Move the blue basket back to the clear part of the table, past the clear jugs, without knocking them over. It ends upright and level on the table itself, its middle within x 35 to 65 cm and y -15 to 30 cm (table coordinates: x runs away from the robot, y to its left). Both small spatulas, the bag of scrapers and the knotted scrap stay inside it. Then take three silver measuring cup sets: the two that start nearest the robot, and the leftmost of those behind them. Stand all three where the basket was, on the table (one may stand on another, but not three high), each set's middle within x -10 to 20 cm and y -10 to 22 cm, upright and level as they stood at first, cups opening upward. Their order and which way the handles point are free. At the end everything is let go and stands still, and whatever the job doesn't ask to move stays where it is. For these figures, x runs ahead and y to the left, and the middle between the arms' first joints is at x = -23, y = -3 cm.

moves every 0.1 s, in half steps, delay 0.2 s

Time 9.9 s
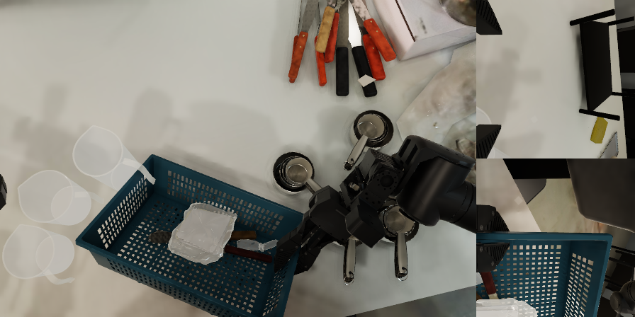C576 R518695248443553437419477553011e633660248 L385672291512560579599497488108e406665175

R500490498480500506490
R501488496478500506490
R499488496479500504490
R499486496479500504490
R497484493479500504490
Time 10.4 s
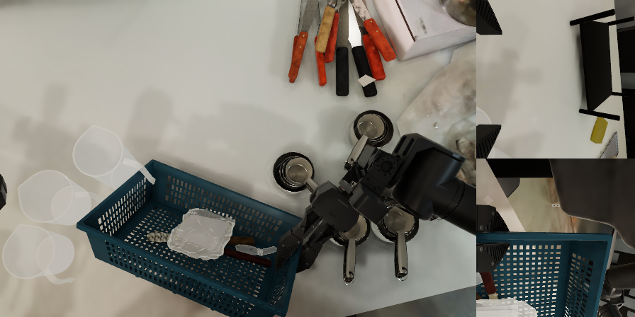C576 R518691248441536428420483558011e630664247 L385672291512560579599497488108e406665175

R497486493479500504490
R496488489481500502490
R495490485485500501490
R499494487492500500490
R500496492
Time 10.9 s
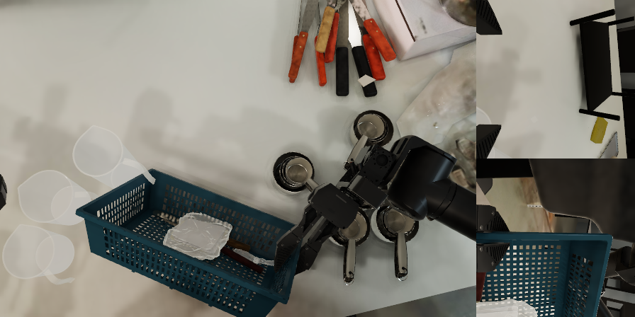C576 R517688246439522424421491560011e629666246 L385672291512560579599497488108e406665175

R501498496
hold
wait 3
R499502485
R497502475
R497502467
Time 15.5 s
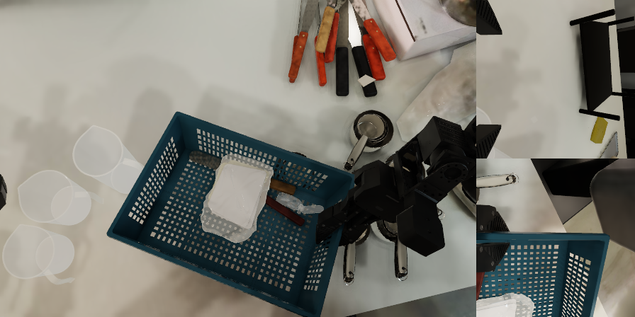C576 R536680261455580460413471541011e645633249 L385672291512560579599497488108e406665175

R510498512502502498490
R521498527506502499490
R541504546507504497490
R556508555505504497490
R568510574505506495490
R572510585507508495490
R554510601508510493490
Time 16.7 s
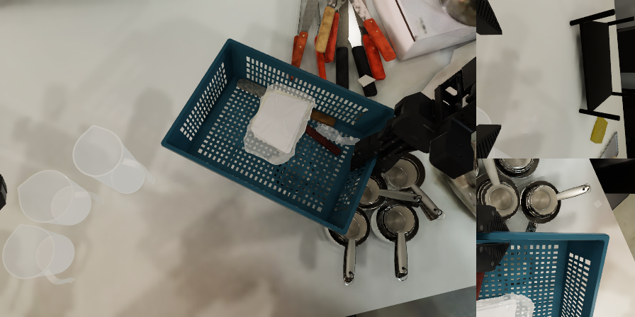C576 R551683300456587476417471548011e639641255 L385672291512560579599497488108e406665175

R405498572509510498490e428516569
R403500569509510496490
R400504565507510497490
R399506562505510497490
R401512561502510498490e419490554
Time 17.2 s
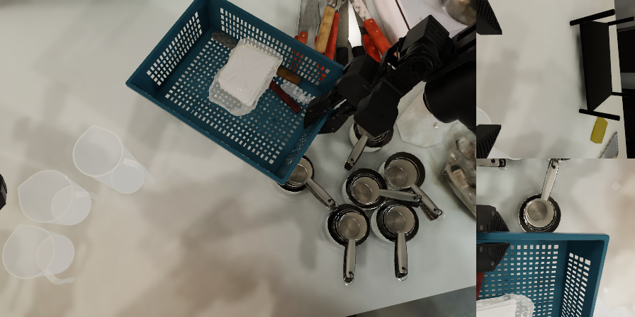C576 R529685319457589488422470554011e620650270 L385672291512560579599497488108e406665175

R402516559502510500490e422482551
R416538560502510498490
R421556553500508500490
R446572533
R462576523500504498490
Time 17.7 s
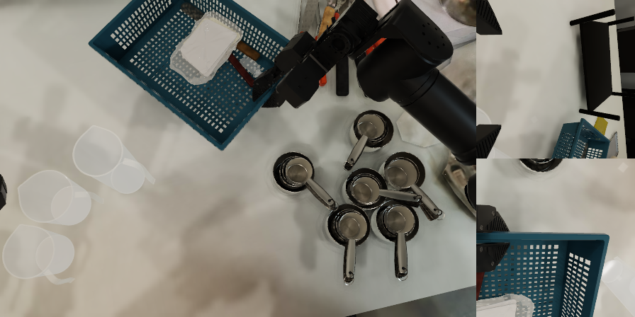C576 R506693335456590493427469561011e601651280 L385672291512560579599497488108e406665175

R483564513
R489552502
R496534501
R498522500
R498512500
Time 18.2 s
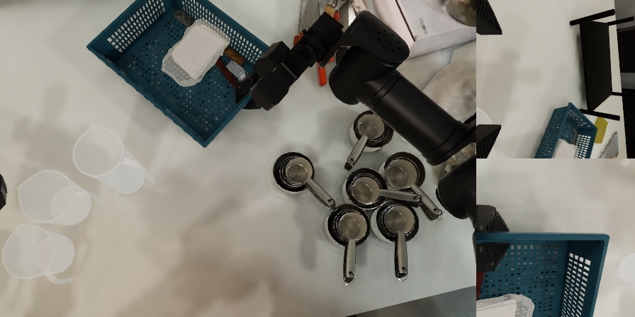C576 R501707338457590494428470562011e592654281 L385672291512560579599497488108e406665175

R498508498
R498508498500500500534
R501508496500500500534
R503508497498500498529
R505510495497500497512
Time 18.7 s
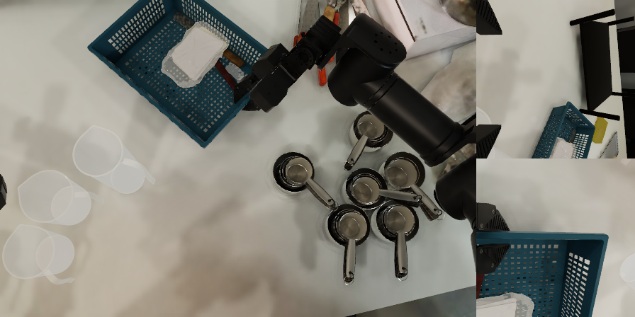C576 R500708339455589495428468562032e592655281 L385672291512560579599497488108e406665175

R505510495
R505508497
R505508497
R503506497
R500504498
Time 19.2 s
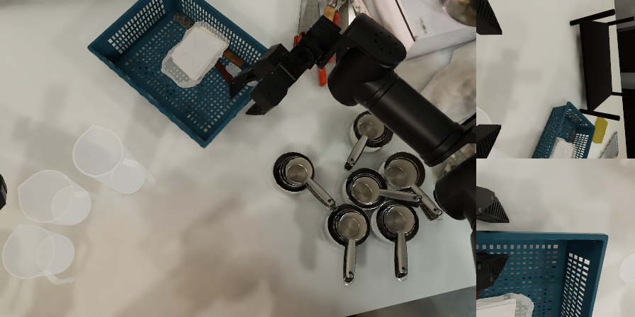C576 R500708338456590494428469562043e592654281 L385672291512560579599497488108e406665175

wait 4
R510482500
R518464502
R531432507
R541408509502498500500
R544416497505488497500
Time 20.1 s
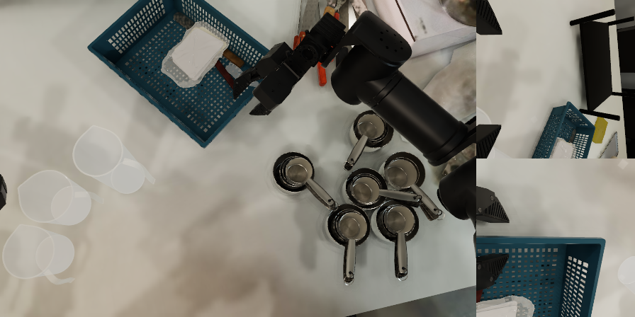C576 R503705337457590493428471562043e594653281 L385672291512560579599497488108e406665175

R543438482506480493500
R542468458506466489500
R541484441509456486500e532464505
R544496430512448484507e534462505
R550496427514444483507
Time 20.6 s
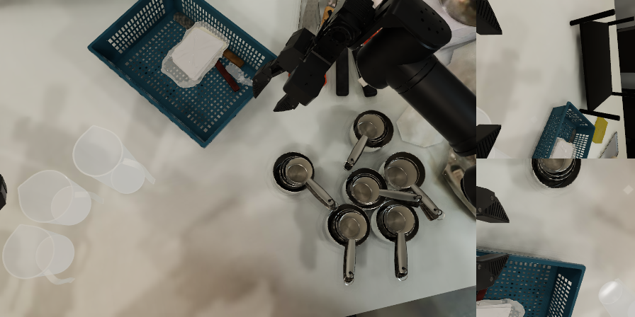C576 R515691329467593486413475542043e601647282 L385672291512560579599497488108e406665175

R549496425516444483508
R547496424517442485505
R545496424519442490505e536468495
R544496426518444492500e540462494
R550494427521444490505
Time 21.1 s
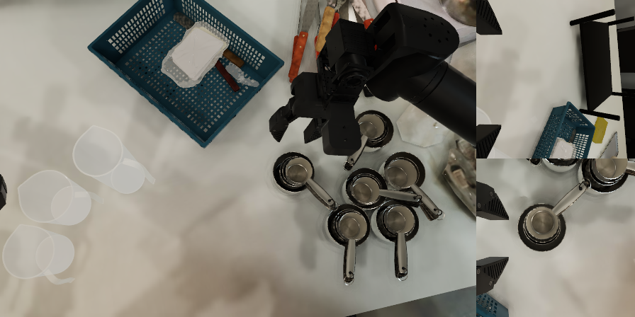C576 R527691308487598488402486489052e609641281 L385672291512560579599497488108e406665175

R547496424522442492500
R542498427521444496505
R541498433519448498500e538468486
R534500448513460499500e533464489
R526496465510470500500
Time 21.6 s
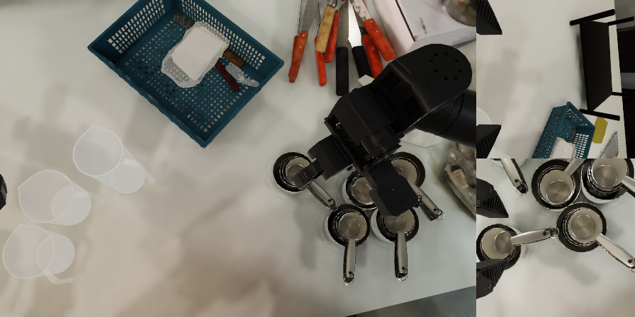C576 R539691289495600502419497441058e618636279 L385672291512560579599497488108e406665175

R512496482506486501500
R503496495
hold
hold
hold
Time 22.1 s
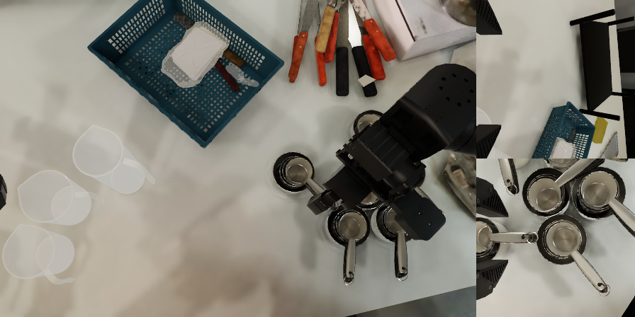C576 R542691285495600506427500431059e621633277 L385672291512560579599497488108e406665175

R500516502502496500488
R501536504502494500488
R502556500498494500484
R500564500498496500490e498506500
R498556498498498500492e498498502
R502542502
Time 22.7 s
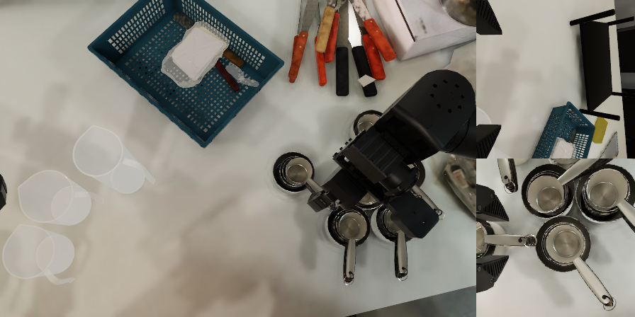C576 R541700286493600507430500429043e621635277 L385672291512560579599497488108e406665175

R502528502
R501522496
R499512496498500500461
R499506496498500500461
R500502498498500500471e500492502
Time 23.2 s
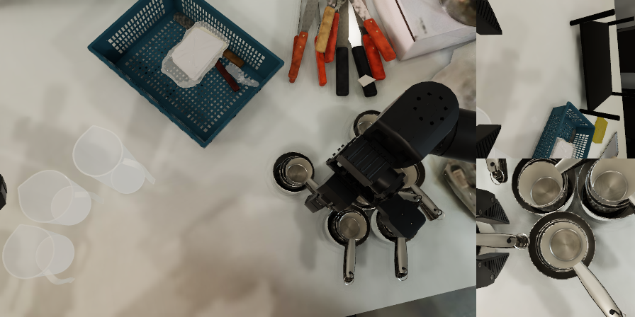C576 R541707287494600507430501429030e621636277 L385672291512560579599497488108e406665175

R500502498500500500483e502492502
R502502498500500500483
R502502500500500500483
R494486507
R487470514
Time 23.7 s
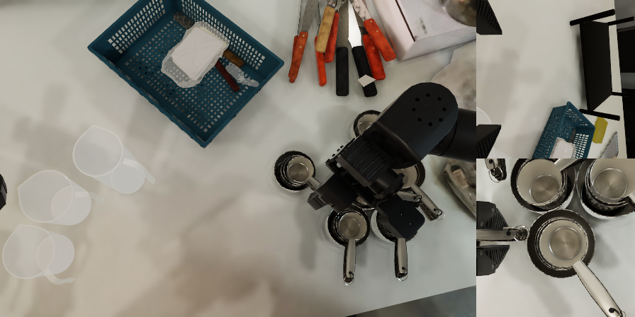C576 R541707286493600507430500429018e620635277 L385672291512560579599497488108e406665175

R485456513
R490450510
R494468507e498470508
R495488505e499478506
hold
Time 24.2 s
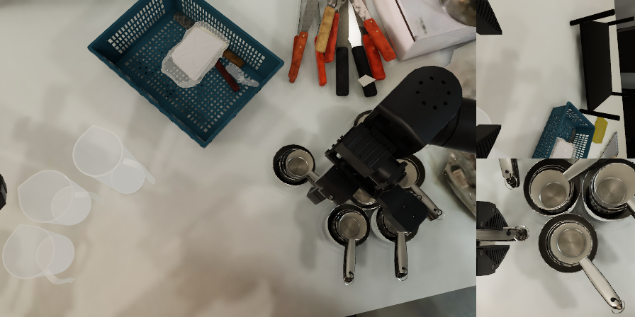C576 R539699288494600506430500429018e619632279 L385672291512560579599497488108e406665175

hold
hold
hold
hold
R481498494500508500490
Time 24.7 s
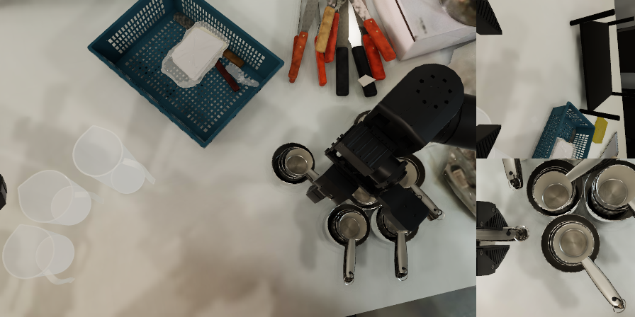C576 R539699288494600507430500429018e618630280 L385672291512560579599497488108e406665175

R461500490498518500490
R431498479498530500490
R411500475500540500490
R395500465498544502490e430504532
R391500466498548500490e413502535
